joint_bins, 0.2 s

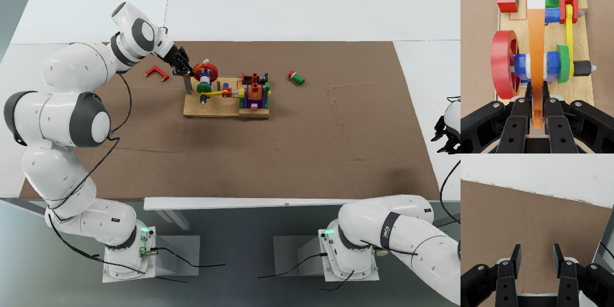R joints 6 -41 -49 -146 -33 113 60, 268 -707 143, 0 -1 -100, -99 -17 0, 42. L joints -15 13 -4 -107 -38 121 101, 599 179 148, -2 -54 -84, -100 5 -1, 12. Camera -179 1 1049, 42 2 -91, 0 -100 -2

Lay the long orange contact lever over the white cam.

128 128 128 128 128 128 128 123 116 130 130 135 162 129 98 0
